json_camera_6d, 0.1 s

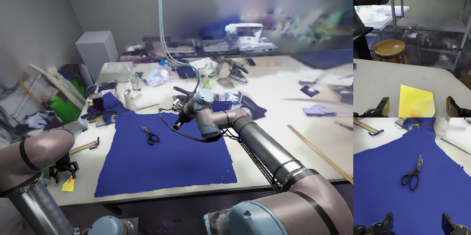R 0 43 892, -38 42 82, 51 -64 57, 75. L -664 383 937, 21 97 -7, -97 20 -15, 87. Camera 969, -2 -67 -74
{"right": {"position": [0.000, 0.043, 0.892], "rotation": [-0.768, -0.639, -0.031, 0.512, -0.643, 0.569], "gripper": 0.075}, "left": {"position": [-0.664, 0.383, 0.937], "rotation": [0.135, -0.099, -0.986, -0.967, 0.202, -0.153], "gripper": 0.087}}

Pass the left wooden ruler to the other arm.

{"right": {"position": [0.000, 0.043, 0.892], "rotation": [-0.768, -0.639, -0.031, 0.513, -0.643, 0.569], "gripper": 0.075}, "left": {"position": [-0.667, 0.360, 0.926], "rotation": [0.136, -0.094, -0.986, -0.967, 0.202, -0.153], "gripper": 0.088}}
